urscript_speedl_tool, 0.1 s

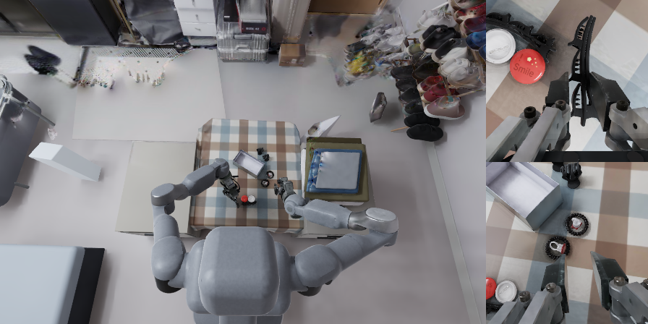R 218 1345 359, -13 82 55, 97 0 23, 25. L -31 1465 292, 25 88 -39, -84 0 -54, 20. Camera 1528, 1 94 34, 100 -1 0

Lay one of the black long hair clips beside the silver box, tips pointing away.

speedl(in_tool([0.000, 0.000, 0.000, 0.00, 0.00, 0.00]), a=5) # right
rq_move(186) # right
speedl(in_tool([-0.072, -0.021, -0.051, 0.29, -0.03, -0.68]), a=5) # left
rq_move(230) # left
